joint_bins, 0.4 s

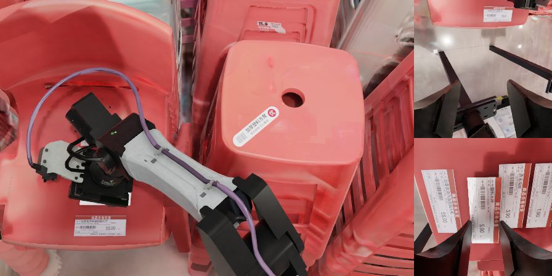R joints 43 139 113 -47 -15 -43, 361 117 33, 3 39 -92, 100 -4 2, 36. L joints 28 74 66 -69 32 18, 229 280 206, 42 -38 -82, 0 -91 42, 61. Camera 2 -1 928, 47 -6 -88, -3 -100 6

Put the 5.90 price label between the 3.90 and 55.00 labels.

128 132 127 128 128 128 85 128 128 128 128 129 128 181
